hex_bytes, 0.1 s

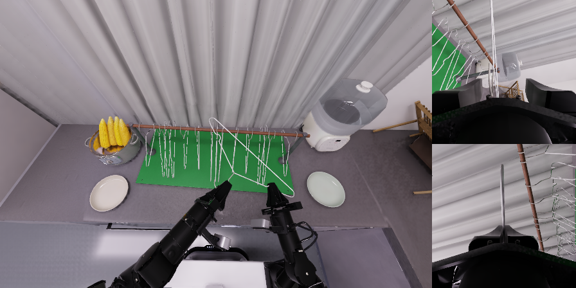R 187 499 144, -15 -8 99, -32 95 3, 2. L 17 426 118, 64 15 76, 31 -95 -7, 60. Camera 865, 0 85 53, 100 0 0

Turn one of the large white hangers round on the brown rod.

85284B7D97F384488AFEF8018027818018058064CB
